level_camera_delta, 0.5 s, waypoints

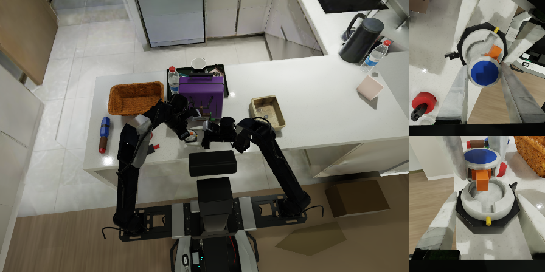R -87 946 483, -98 16 9, 9 1 100, 68. L -102 896 476, 28 95 11, 48 -4 -88, 36. Camera 1065, -2 89 46, 100 2 0

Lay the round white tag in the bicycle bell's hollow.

R500500500500500500459 L505505503500504500464
